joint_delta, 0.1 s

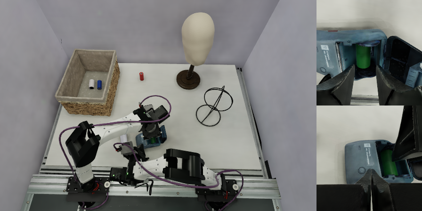R joints 86 124 76 -35 79 56, 183 61 57, 98 -3 -20, 6 -90 44, 0. L joints -54 105 80 -51 -14 -65, 231 5 69, 32 -3 -95, 21 -97 10, 32. Camera -134 -28 991, 51 1 -86, 2 -100 0

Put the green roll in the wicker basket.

R494515492505439501500 L499526498504498500499
